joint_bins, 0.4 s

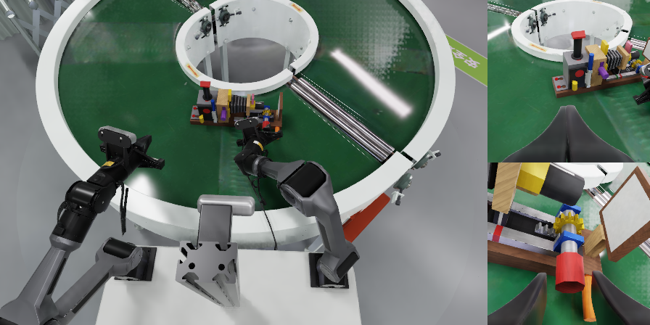R joints 46 122 -69 90 -51 -80, 450 -92 64, 86 -25 -44, -3 -89 46, 36. L joints -16 42 -42 0 28 0, 254 223 278, 89 -25 -39, -27 -96 0, 0. Camera -145 -39 921, 47 1 -88, 4 -100 1

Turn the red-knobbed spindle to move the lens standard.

122 134 124 122 132 130 96 128 128 128 127 128 129 0
